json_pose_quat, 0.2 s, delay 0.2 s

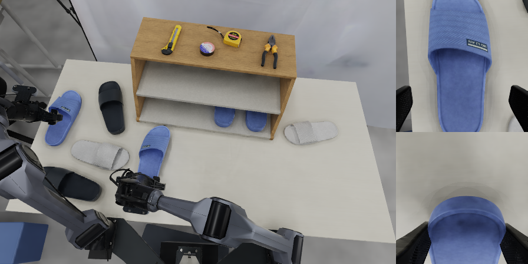R 181 178 45, 37 1 -93, 7 100 4, 65. L 377 579 111, 41 -2 -91, -8 -100 -1, 98. Camera 2 -4 893, 42 1 -91, 8 -100 3
{"right": {"position": [0.181, 0.178, 0.045], "rotation": [0.187, 0.036, 0.982, 0.013], "gripper": 0.065}, "left": {"position": [0.377, 0.579, 0.111], "rotation": [0.004, 0.977, -0.039, 0.209], "gripper": 0.098}}

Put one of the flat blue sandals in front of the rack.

{"right": {"position": [0.181, 0.186, 0.028], "rotation": [0.182, 0.030, 0.983, 0.013], "gripper": 0.025}, "left": {"gripper": 0.099}}
